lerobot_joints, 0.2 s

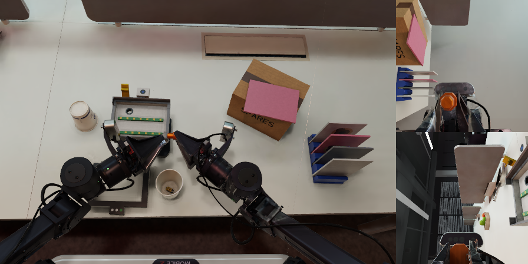R joints 43 72 41 31 -4 89, 302 -13 272, 69 73 0, 0 1 -100, 17. L joints -36 65 39 27 18 -88, 298 21 277, 58 -82 0, 0 1 100, 29. Camera 8 -11 957, 41 -6 -91, -2 -100 6
{"right_j1.pos": 43.4, "right_j2.pos": 71.8, "right_j3.pos": 41.0, "right_j4.pos": 31.3, "right_j5.pos": -4.0, "right_j6.pos": 89.3, "right_grip.pos": 19, "left_j1.pos": -36.3, "left_j2.pos": 64.6, "left_j3.pos": 38.8, "left_j4.pos": 27.0, "left_j5.pos": 17.9, "left_j6.pos": -87.6, "left_grip.pos": 33}

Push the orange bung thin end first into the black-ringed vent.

{"right_j1.pos": 43.4, "right_j2.pos": 71.8, "right_j3.pos": 41.0, "right_j4.pos": 31.3, "right_j5.pos": -4.0, "right_j6.pos": 89.2, "right_grip.pos": 10, "left_j1.pos": -33.5, "left_j2.pos": 57.1, "left_j3.pos": 34.8, "left_j4.pos": 22.9, "left_j5.pos": 21.0, "left_j6.pos": -87.4, "left_grip.pos": 34}
